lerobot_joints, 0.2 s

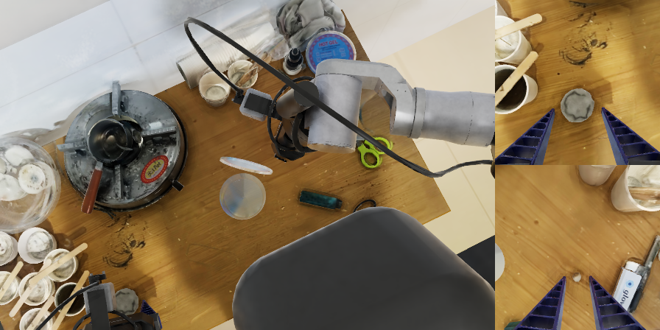R joints -37 -46 50 -105 -45 72 -75, 343 -145 18, 20 19 -96, 68 -73 0, 33. L joints 39 22 -8 -138 17 58 95, 186 241 29, 48 -12 -87, -25 -97 0, 65. Camera 147 25 1113, 15 -8 -99, -44 -90 0
{"right_j1.pos": -36.9, "right_j2.pos": -45.6, "right_j3.pos": 50.4, "right_j4.pos": -105.1, "right_j5.pos": -44.9, "right_j6.pos": 72.3, "right_j7.pos": -75.4, "right_grip.pos": 32, "left_j1.pos": 39.5, "left_j2.pos": 21.9, "left_j3.pos": -7.7, "left_j4.pos": -137.7, "left_j5.pos": 17.0, "left_j6.pos": 58.4, "left_j7.pos": 95.2, "left_grip.pos": 63}

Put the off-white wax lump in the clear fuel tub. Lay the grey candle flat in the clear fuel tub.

{"right_j1.pos": -36.6, "right_j2.pos": -45.3, "right_j3.pos": 50.8, "right_j4.pos": -104.5, "right_j5.pos": -44.4, "right_j6.pos": 71.9, "right_j7.pos": -75.5, "right_grip.pos": 31, "left_j1.pos": 38.3, "left_j2.pos": 21.8, "left_j3.pos": -7.9, "left_j4.pos": -136.4, "left_j5.pos": 16.7, "left_j6.pos": 58.0, "left_j7.pos": 95.2, "left_grip.pos": 64}
